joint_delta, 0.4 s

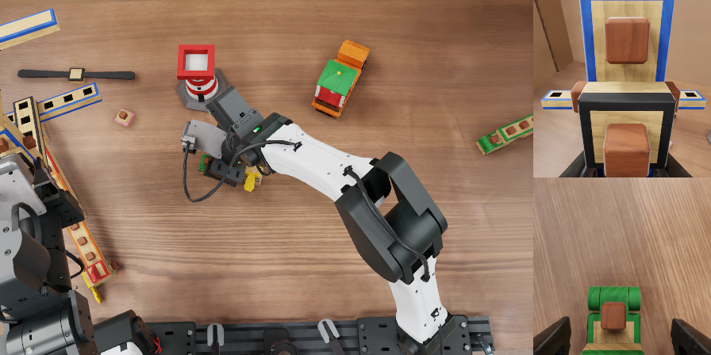R joints 42 122 85 -26 -16 -31, 345 112 41, 14 49 -86, 97 -25 1, 61. L joints 20 30 40 -25 0 0, 239 338 304, 90 35 -26, 36 -93 0, 31. Camera 27 25 885, 31 -2 -95, -3 -100 1

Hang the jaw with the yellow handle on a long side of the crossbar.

R504507491504503504501 L500500500500500500469
